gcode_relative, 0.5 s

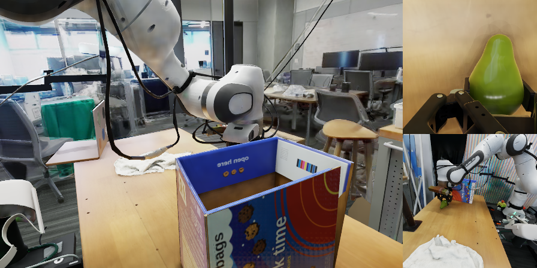R 674 111 30, 0 -1 -100, 99 -13 0, 60. Camera 329 -391 393, 37 88 -30, 91 -41 -5

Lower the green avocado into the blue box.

G91 G1 X-2.6 Y-1.5 Z17.0 A-0.1 B0.5 C0.0 S19.9
